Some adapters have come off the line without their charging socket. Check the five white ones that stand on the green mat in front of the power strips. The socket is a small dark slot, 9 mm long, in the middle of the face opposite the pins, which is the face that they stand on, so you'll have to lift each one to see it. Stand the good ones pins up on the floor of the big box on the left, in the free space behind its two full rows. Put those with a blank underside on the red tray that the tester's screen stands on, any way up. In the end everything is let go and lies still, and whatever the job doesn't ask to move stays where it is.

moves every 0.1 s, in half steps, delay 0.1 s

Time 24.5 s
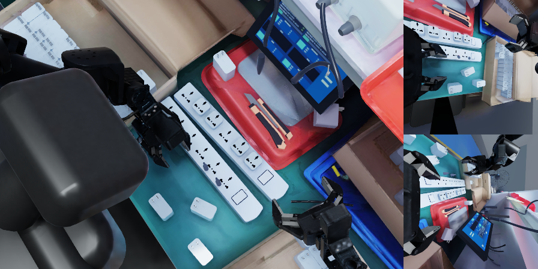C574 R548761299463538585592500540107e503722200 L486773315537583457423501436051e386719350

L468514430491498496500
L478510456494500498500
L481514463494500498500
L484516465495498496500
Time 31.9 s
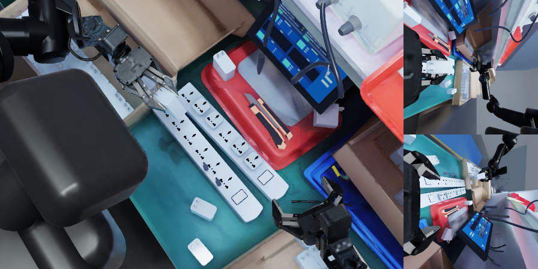C574 R548761299463538585592500540107e503722200 L484753341572525435432506427031e370706355

L458522551515502517490
L459524554517502518490
L456526554515502519490
L456524554514504518490
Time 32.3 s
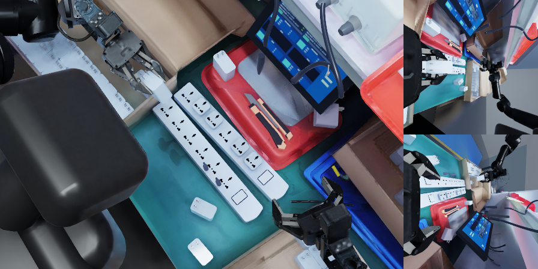C574 R548761299463538585592500540107e503722200 L476757352566540437430506429031e367699360

L457524553514504518490
L459524554515502519490
L457524553515502519490
L457526553514504518490e497480513
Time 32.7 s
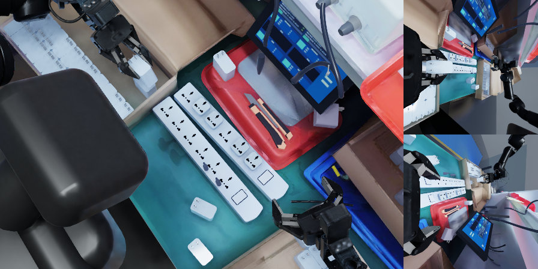C574 R548761299463538585592500540107e503722200 L469761361560553440428504431031e366693365

L457528553514504518490e500486510
L462536549514502518490
L465542546514502518490
L472554534514502518490
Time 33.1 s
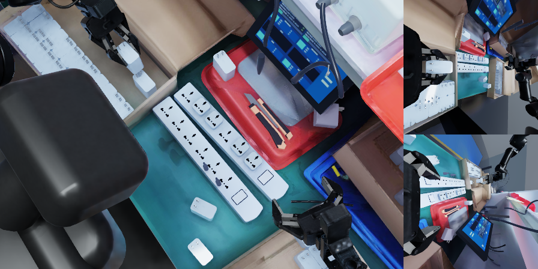C574 R548761299463538585592500540107e503722200 L460767372551566445425502433031e366690367

L479560527515502517490
L489564514507502508490
L496566509
L498562503
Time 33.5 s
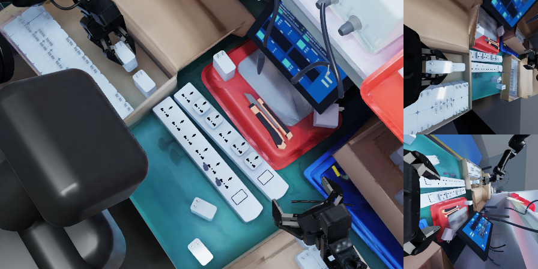C574 R548761299463538585592500540107e503722200 L456780378543575450424501435031e370693369

L499552504
L499538504
L499530502
L500514500500500503514
